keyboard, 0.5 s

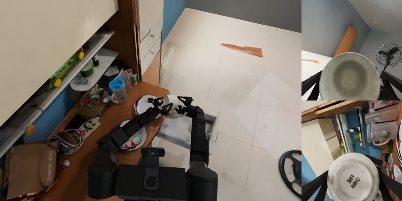R 173 1017 695, -87 -28 40, -33 94 -7, 81. L 115 992 679, 79 -34 51, 33 -46 -82, 99. Camera 1199, 0 82 57, 100 0 0

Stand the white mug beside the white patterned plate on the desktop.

R> x41 L> f1 w1 x53
